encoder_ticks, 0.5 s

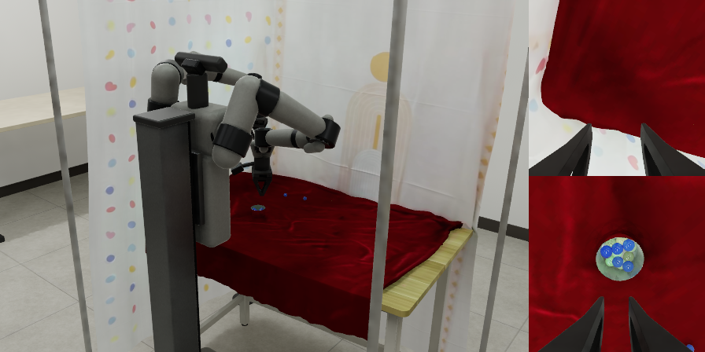R joints -58 23 -83 -113 -28 39 -75, 336 59 96, 0 1 -100, 72 70 1, 19. L joints -87 31 -86 -60 30 43 -63, 535 244 218, 2 1 -100, -89 -46 -2, 39. Camera -1074 -1114 825, 73 60 -34, 64 -77 0
1390,2313,1108,759,1730,2491,1195,19,1063,2398,1074,1366,2384,2539,1327,39

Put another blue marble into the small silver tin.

1356,2665,1148,639,1804,2359,1260,20,1178,2273,1053,1384,2259,2355,1378,26
